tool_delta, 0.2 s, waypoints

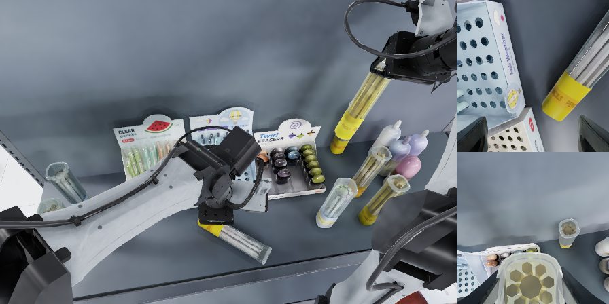R 286 352 445, -16 74 65, 98 20 2, 38. L -17 597 301, 6 95 30, -4 30 -95, 67. Camera 708, 0 81 59, 100 0 0

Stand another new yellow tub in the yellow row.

R526552492497512474462 L487531535456530550499
